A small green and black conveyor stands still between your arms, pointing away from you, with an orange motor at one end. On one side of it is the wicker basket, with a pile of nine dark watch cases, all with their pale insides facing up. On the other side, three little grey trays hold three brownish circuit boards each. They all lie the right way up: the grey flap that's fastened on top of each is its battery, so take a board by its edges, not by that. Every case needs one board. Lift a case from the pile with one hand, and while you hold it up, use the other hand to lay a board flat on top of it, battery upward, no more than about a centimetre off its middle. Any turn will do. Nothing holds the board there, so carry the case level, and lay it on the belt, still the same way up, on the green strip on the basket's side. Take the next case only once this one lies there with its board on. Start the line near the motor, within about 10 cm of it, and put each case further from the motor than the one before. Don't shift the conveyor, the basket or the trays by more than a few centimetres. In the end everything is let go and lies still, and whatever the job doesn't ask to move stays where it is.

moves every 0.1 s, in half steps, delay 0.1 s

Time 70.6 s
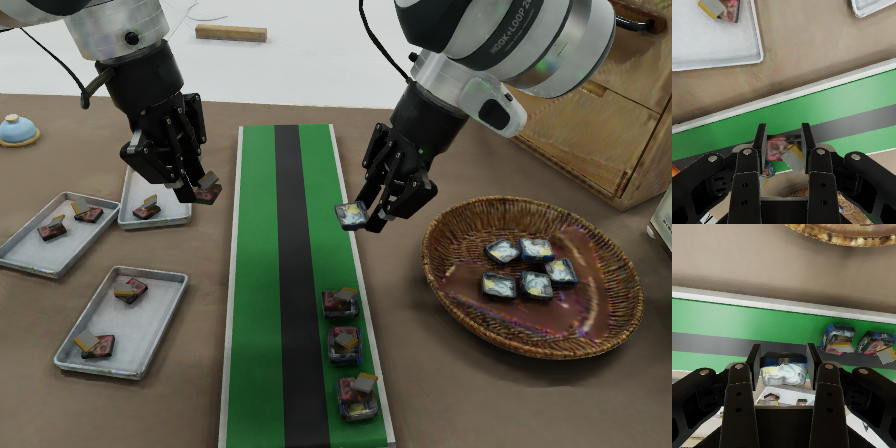C541 R515607372459591489524499403042e584502276 L466599372525597494523500597031e412501266

R449500499501514501490 L553498482501478501490
R455500498501514501490 L544500489504478501490
R459500502501514501490 L537502493504478501490
R459500502501512501490 L532504495503478503490
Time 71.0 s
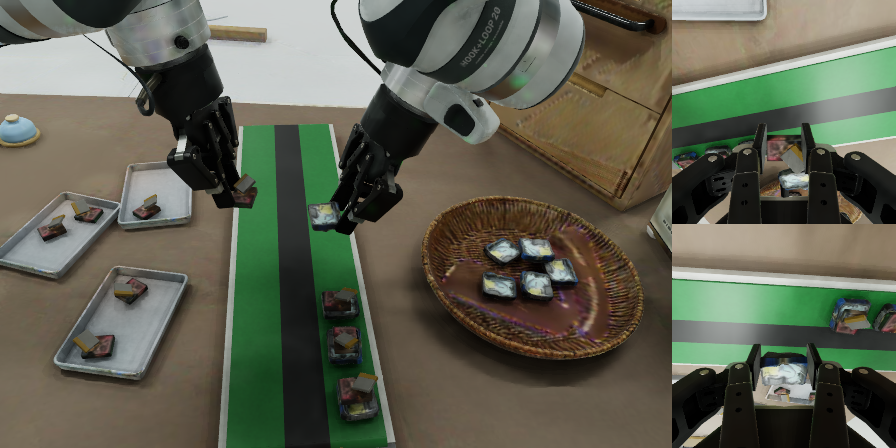C541 R506607371459591494515500401042e582502275 L477598370525597497511500599031e414501266

R460500501500510500490 L528506494503482503490
R465502502500508500490 L523508497503484503490
R472502504500506500490 L516508498503488503490
R473504505501506501490 L513508498503488503490
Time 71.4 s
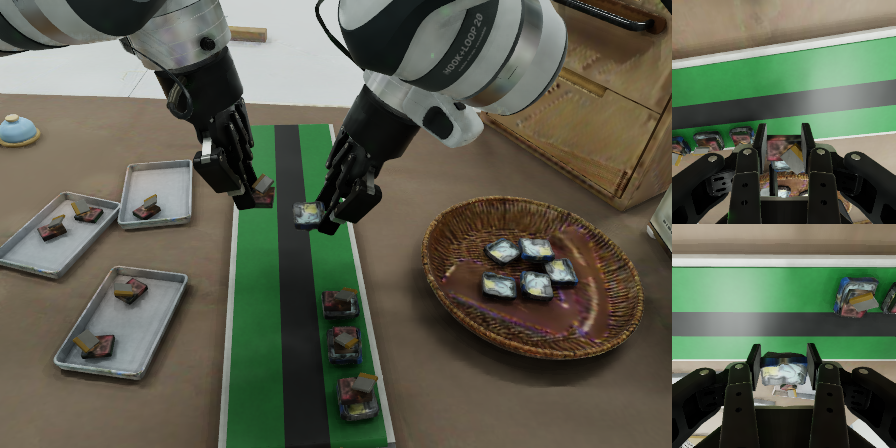C541 R502607370458591495510499401042e581502275 L481598369526597498505501600031e415501266

R475504506501508501490 L511506500503486503490
R473506505500508500490 L514506500504484504490
R473506505500508500490 L514506500504486504490
R479506505 L508506500503490506490
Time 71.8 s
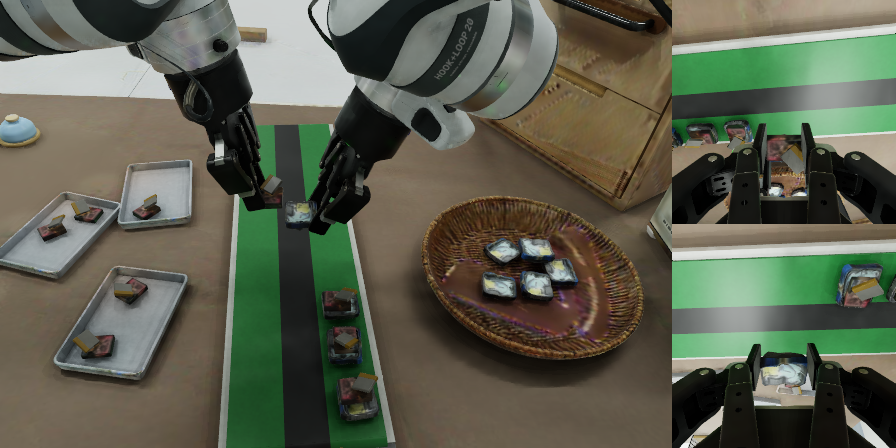C541 R500606370458591497505499400042e581502275 L485598369527596500498501600031e415501266

R485506507 L500508500503494506490
R489506506 L494506503503496506490
R490506507 L493506504506496506490
R490506507 L493504504506496506490
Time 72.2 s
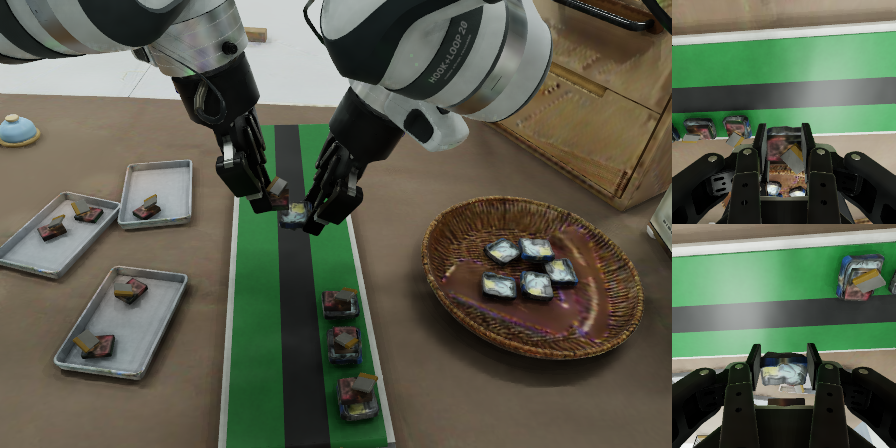C541 R499606370458591498504499400042e580502275 L486598368527596499497501600031e416501266

R490506507 L493504504506496506490
R492504506 L493506502503498506490
R494502506 L493504499
R497500506 L493504499
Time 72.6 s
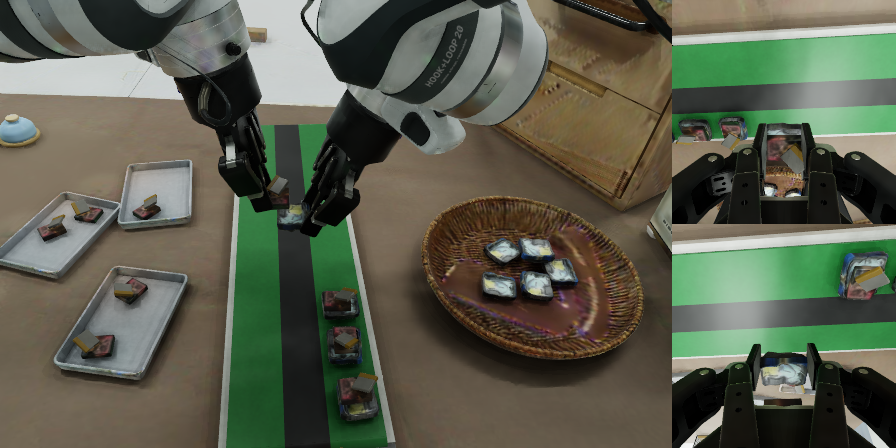C541 R498607370458591498504499400042e580503276 L485599369525597501495500600031e416501266

R499498507 L494502500
R500498506 L494500500
R499498504 L496498499
hold
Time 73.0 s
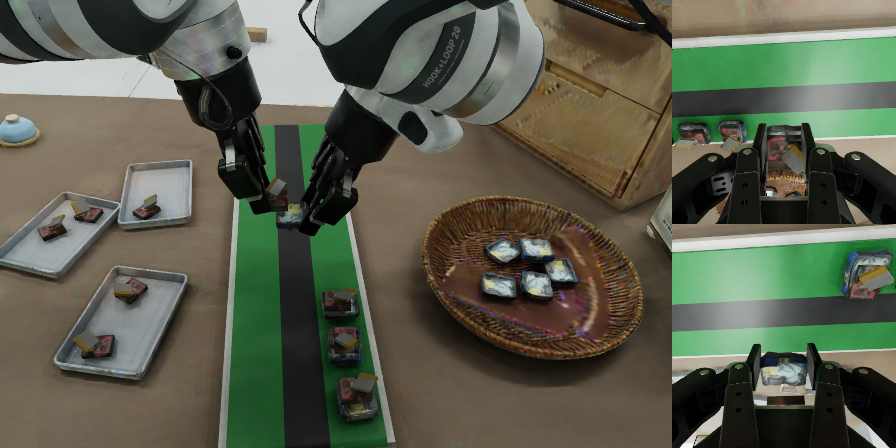C541 R497607371458591498504500400042e580503276 L485599369524597502495500600031e416501266

hold
hold
hold
hold
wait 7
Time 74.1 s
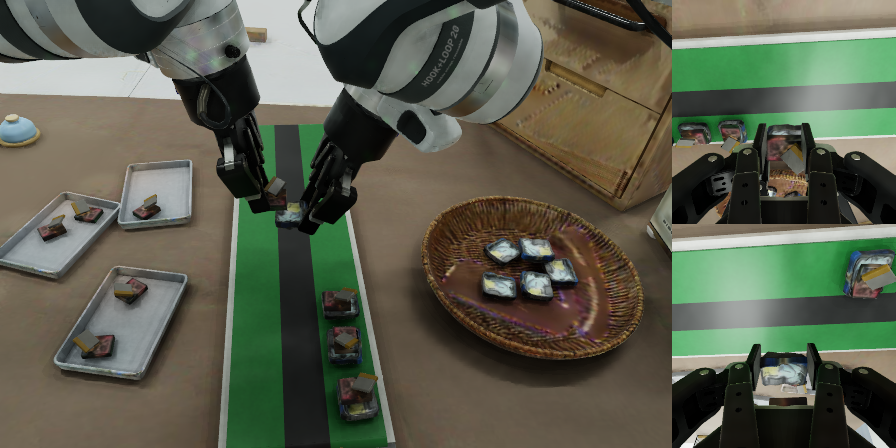C541 R497607371458591498504500400042e580503276 L485599369524597502495499600031e416501266

hold
L511500500
L524498501
L531506502
L537514505
L531518510
L524522515
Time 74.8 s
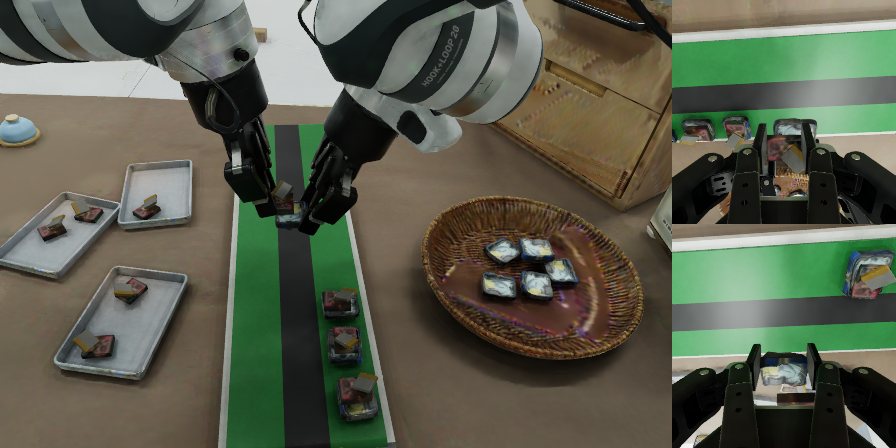C541 R497607371458591498504500400042e580503276 L488599367524597501496500600031e416501266

L520520516
L516514515
L516510515
L516508515
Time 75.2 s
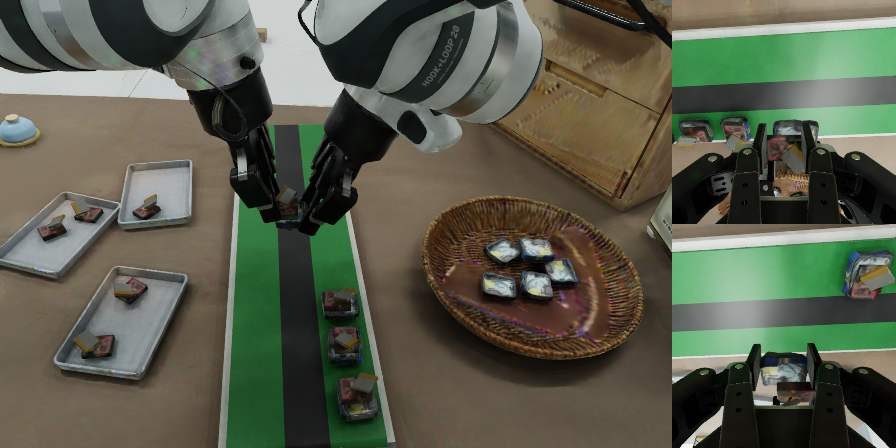C541 R497607371458591498504500400042e580503276 L488601367524597501496500600031e417501267

L516506515
L515506514
L515506514500500500514
L512504511500500500509
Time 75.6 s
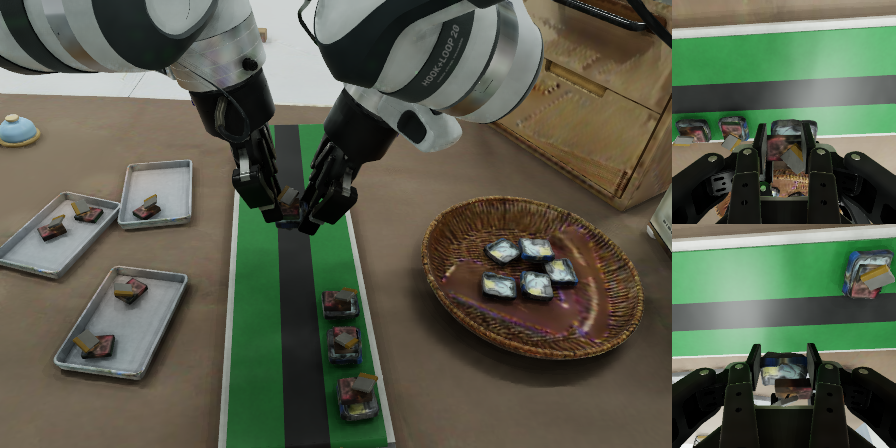C541 R497607371458591498504500400042e580503276 L489601368524597502496499600031e417502267

L507502510500500500509
L503500506500500500505
hold
hold
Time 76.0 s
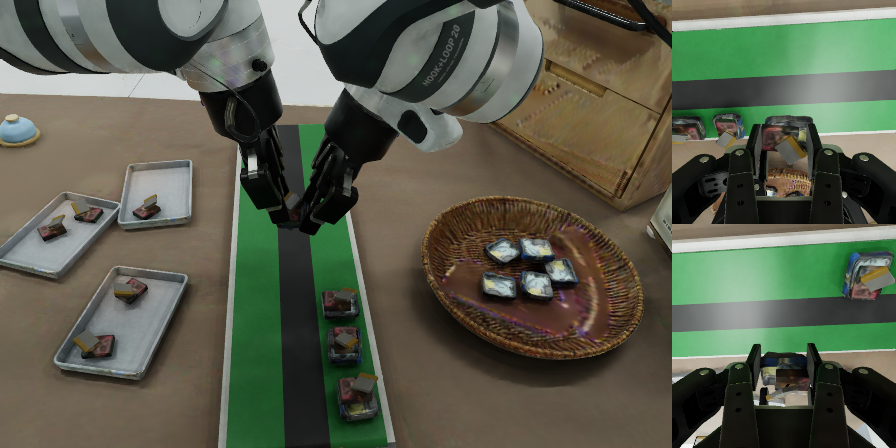C541 R498607371458591498504500400042e580503276 L491602369524597502496499600040e418502269

L497498497
L497498497
L497498497
L498498496
L498498496
L498498496
L487488496
L479476496
R510500495 L450468500500506503500
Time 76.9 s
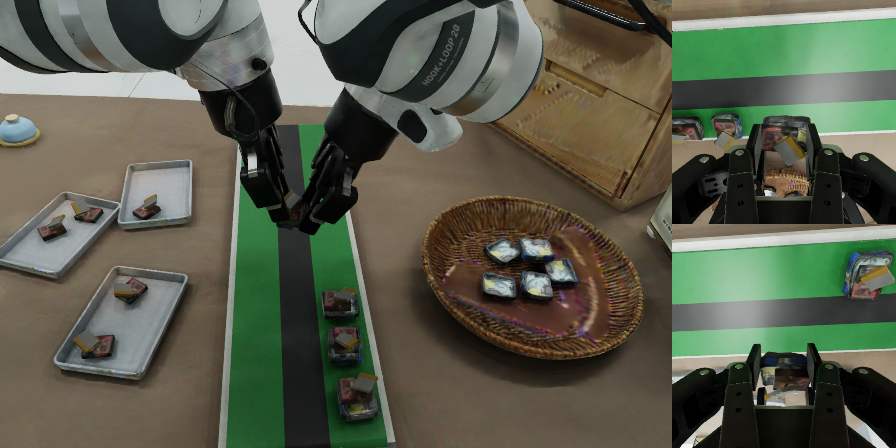C541 R497607371458591498504500400042e580503276 L490601370524597502495499600040e417502269

R521502492500498500490 L425464501499514507500
R525502491 L421468499499516507500
R539508488 L414482504499522510508
R549514483501496501490 L408496507499528513508
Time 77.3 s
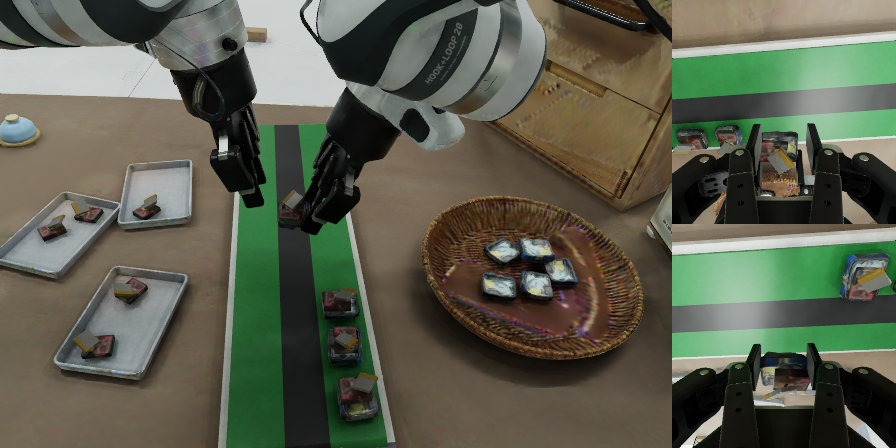C541 R499607370459591498504499400042e580503276 L480597372521598502499498600040e415501267

R556518482501494501490 L404506508498532514508
R555528480501494501490 L401512511498532514500
R549534480501494501490 L401514514498534514500
R542540482501494501490 L403518515499534513500
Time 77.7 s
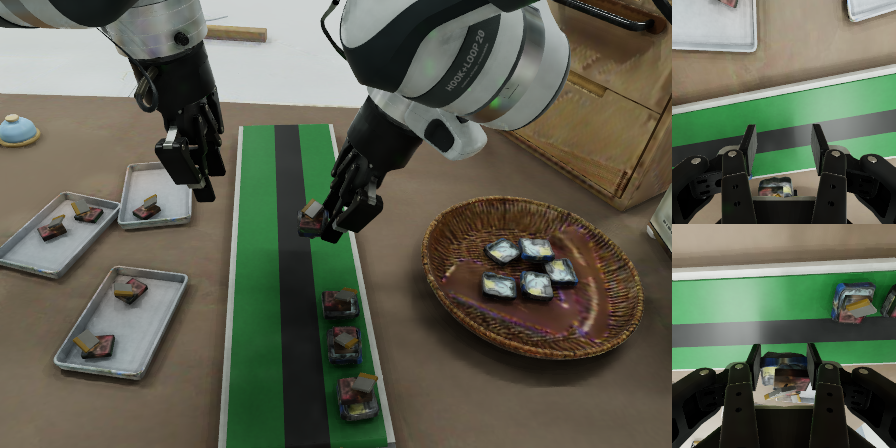C541 R505610369459591497506499400042e581502274 L468598374514599500511498599048e414501267

R534546488503494503490 L403520515500534514500
R527550492503494503490 L403524515500534514500
R521554498506496503490 L404528514500534514500
R513556504506498503490 L406530512500534514500
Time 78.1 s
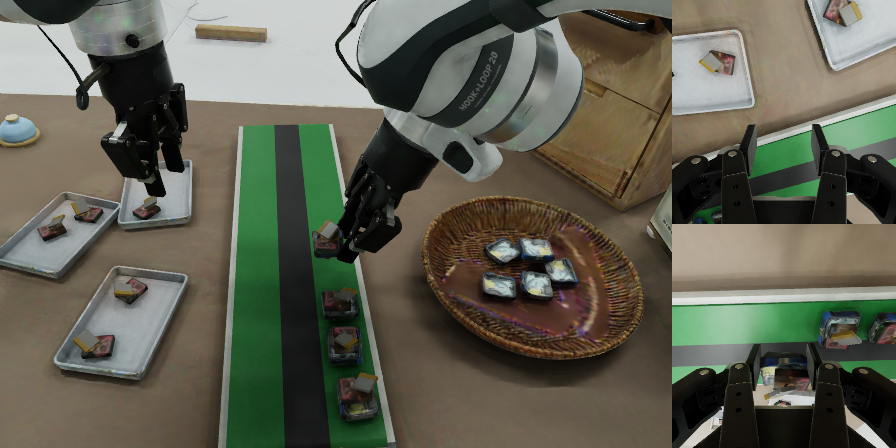C541 R510616365459591494509497400042e582502274 L451600379505600501528498596048e412501268

R506556508506500503490 L404530514500534514500
R503554511506500503490 L406530515502534513500
R500546511507500504490 L406530518503534511500
R497538511507500504490 L407532519506534511500
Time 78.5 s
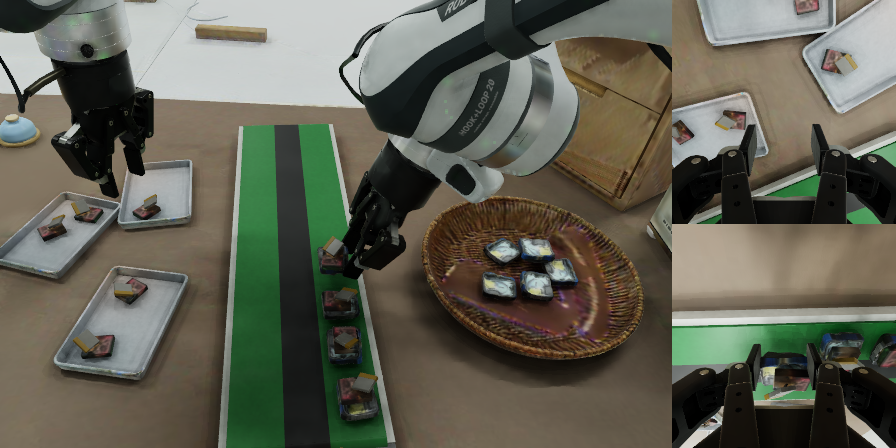C541 R511622365460591494509497400042e582503276 L437603381497600502542500591048e411501269

R497532509506500503490 L407532522507534510500
R497524509506498503490 L409538521507534510500
R496518507506498503490 L410542519507534510500
R496516510506498503490 L411546518507534510500
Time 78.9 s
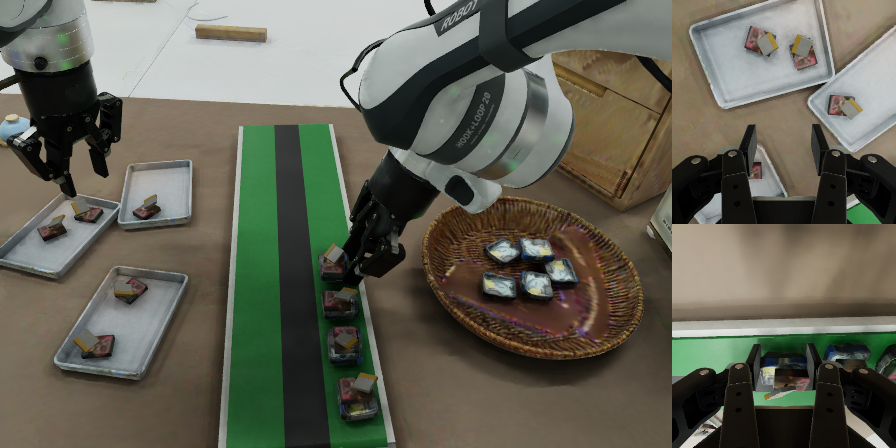C541 R511624365459591493509497400042e582503278 L422607385491599506555500584048e409501270

R496514510506500503490 L418556516509536511500
R496514510506500503490 L424564516512538511500
R496514510506500503490 L438562510510534510500
R496514507 L453556505509532508500
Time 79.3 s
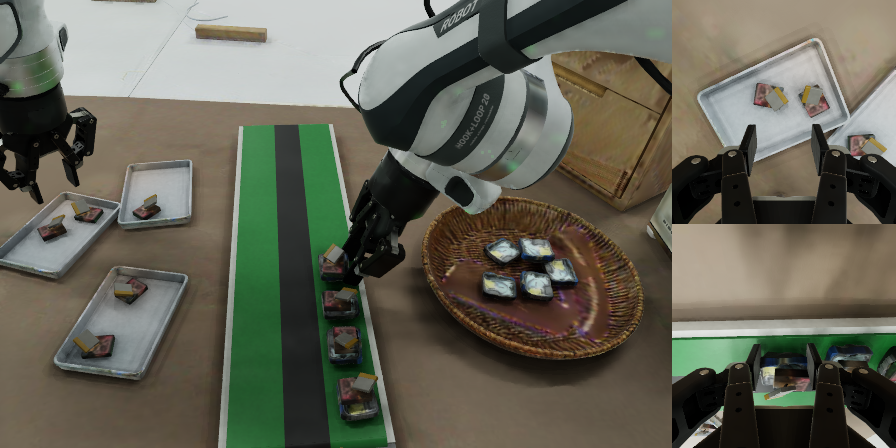C541 R511624366459591495509498400042e582503278 L410615389486598514567500574048e408502271

R497510503 L463550504507530507500
R499508499501500501514 L477534501504522504500
R500506497500500500509 L486522498503514503500
R501506496500500500509 L493512496501510501500
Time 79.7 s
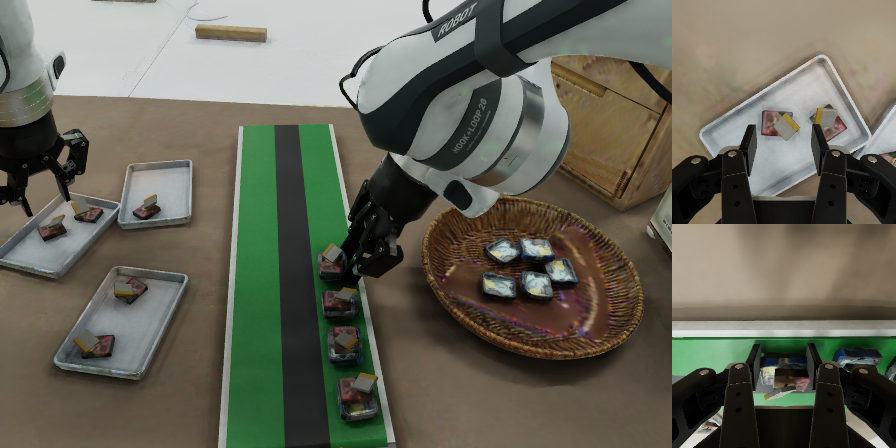C541 R510625367458591496509500400044e582504279 L407620390484597518574500567048e407502273

R501506496500500500506 L493508496501506499500
R501504499 L494508494
R503504497 L494508494
R503504497 L496506493
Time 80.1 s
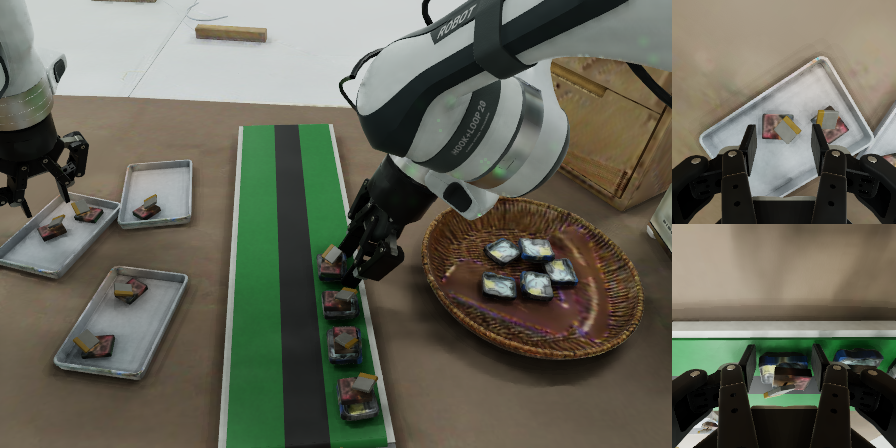C541 R510625367458591496509500400051e582504279 L406620390484597519575500566048e407502273

R503504497 L498504496
R503504497 L503500497
R503504497 L506498497
R503504497 L507498498
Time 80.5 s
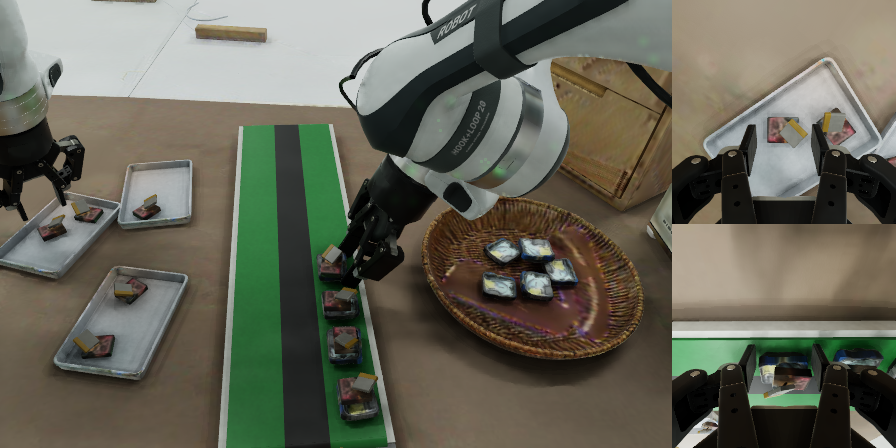C541 R510625367458591496509500400051e582504279 L405621390484597519576500565048e407502273

R503504497 L506498497
R504490496 L503498497
R506476497
R518448498
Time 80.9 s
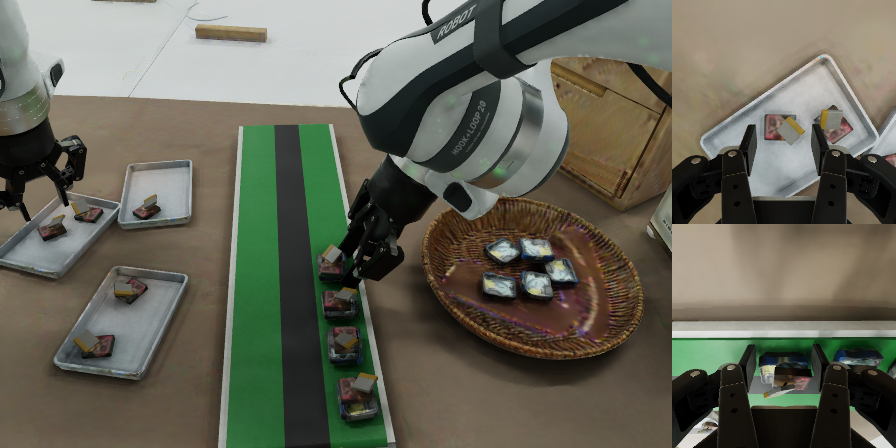C541 R510625367458591496509500400051e582504279 L406621389485597519576499565048e407502273

R530420501500502497500
R535408500
R557408501498504496500
R576416504497504494500
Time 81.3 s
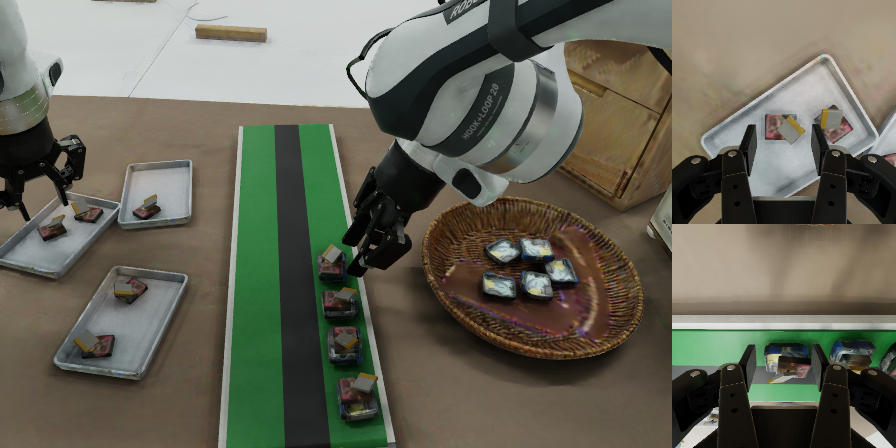C541 R513618368458591498509502400051e583502275 L406621389485597519576499565048e407502273

R595428505497506492500
R579444501497504492500
R586460499497502492500
R592470496497502492500
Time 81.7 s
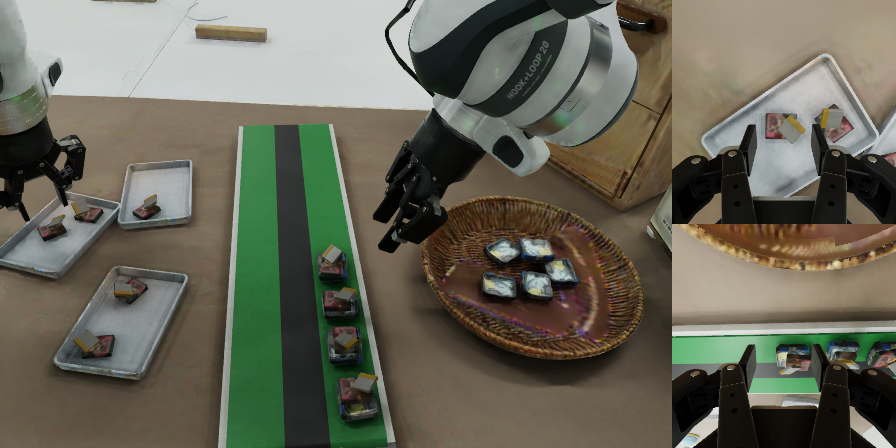C541 R522612370459591499505501400051e584500270 L406621389485597519576499565048e407502273

R605476500497502492500
R590478498497502492500
R590478498497502492500
R593476498497500492500
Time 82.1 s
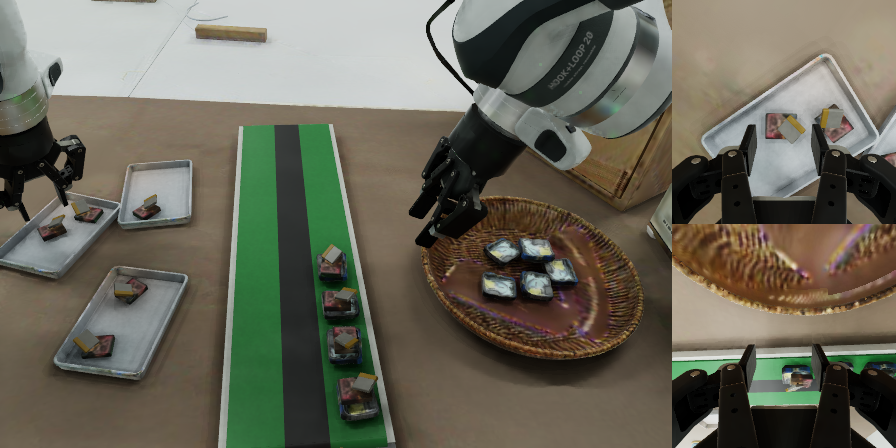C541 R535612372461592500502501400051e586500268 L406621389485597519576499565048e407502273

R603476499497500492500
R586476496498500493500
R590476498498502493500
R592476496497502492500
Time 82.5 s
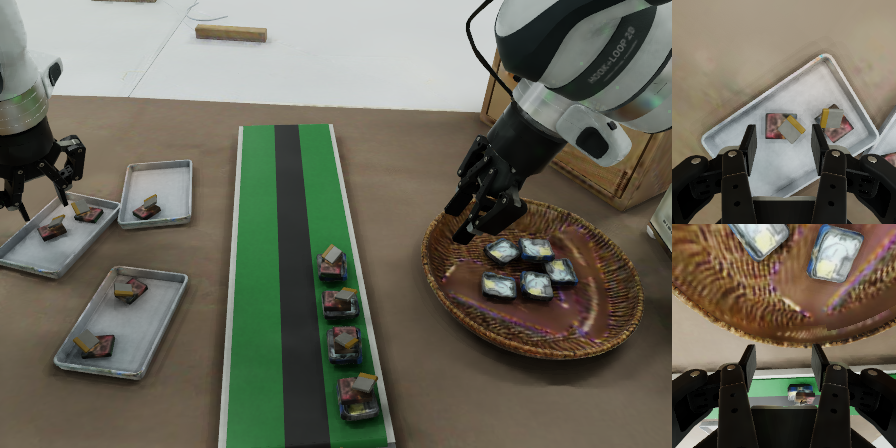C541 R547612375462593501501501400051e588499268 L406621389485597519576499565048e407502273

R602476497497502492500
R585476495497500492500
R589480496497500492500
R592484496497502492500
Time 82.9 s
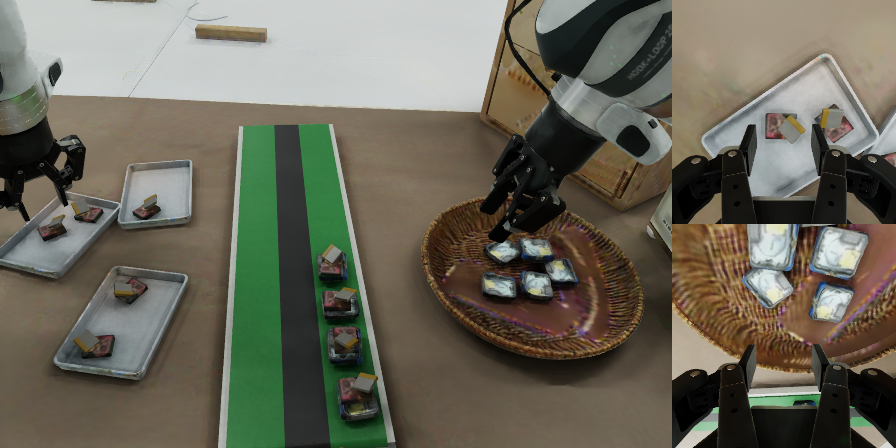C541 R559613376465594502499501400051e590499267 L406621389485597519576499565048e407502273

R598486499497502492500
R583486496497500494500
R575494497497500494500
R564502497496500493500
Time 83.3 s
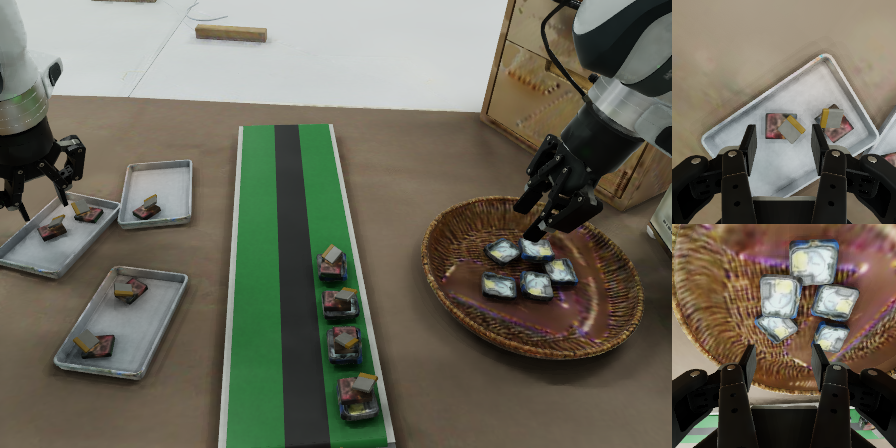C541 R571613377467594503497502400051e591499268 L406621389485597519576499565048e407502273

R558506497496500493500
R552508500494500494500
R548504502497500494500
R541500503
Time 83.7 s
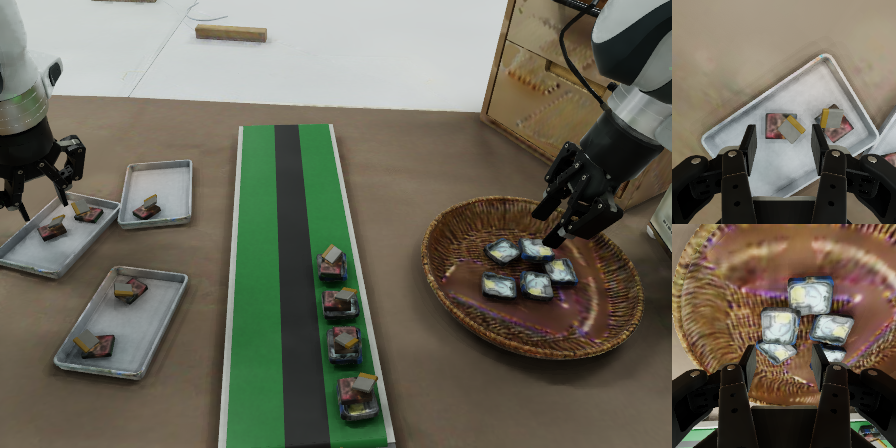C541 R577617377468595502496501400051e593500269 L406621389485597519576499565048e407502273

R536498506
R533498506500502494500
R531498508500502494500
R531500508500502494500
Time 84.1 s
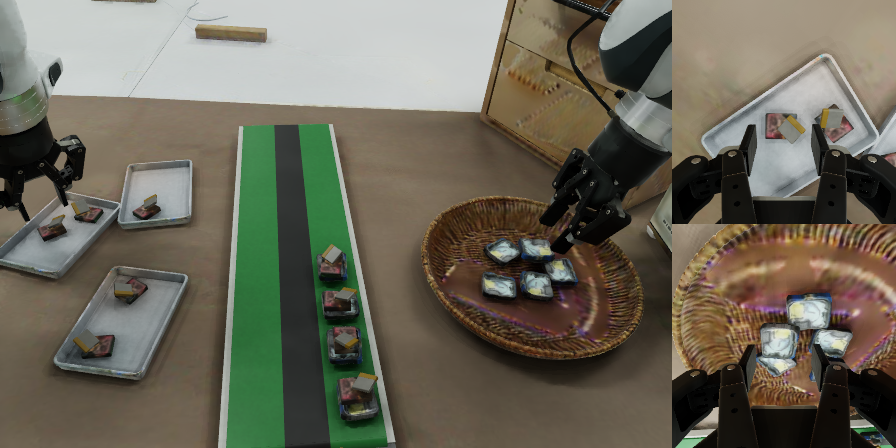C541 R579618377468595502495500400051e593500270 L406621389485597519576499565048e407502273

R531500508501502493500
R528498508501500493500
R524494506500500494500
R521490504
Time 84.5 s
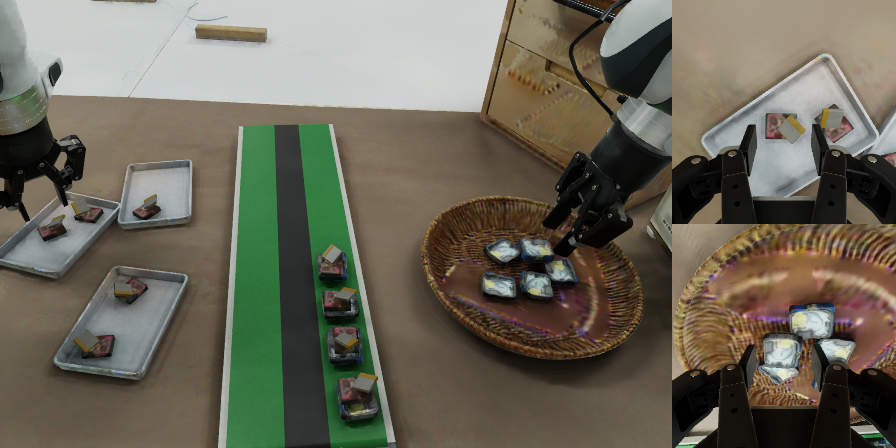C541 R581620377469595502495500400051e594500271 L406621389485597519576499565048e407502273

R521488504
R520486505
R520486505
R517486505
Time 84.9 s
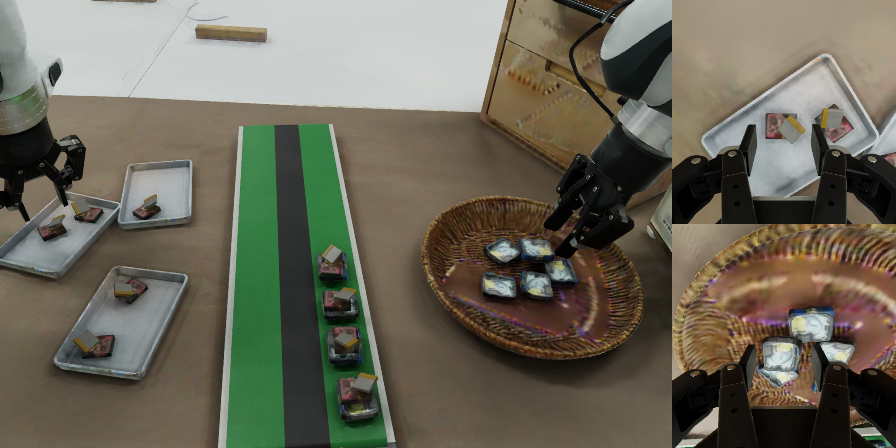C541 R582620377470595502495500400051e594500272 L406621389485597519576499565048e407502273

R510486504
R504488501
R500492497
R497494494
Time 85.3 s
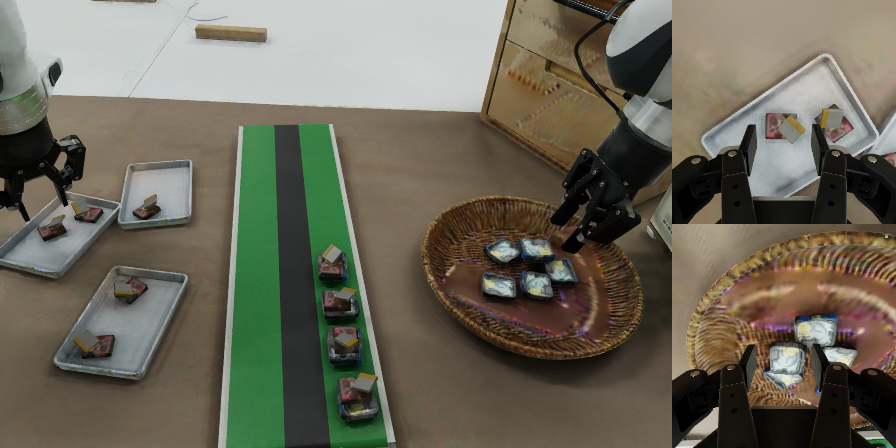C541 R584619379471596503495501400051e594500272 L406621389485597519576499565048e407502273

R496496493
R496496493
R497498494
R497500497
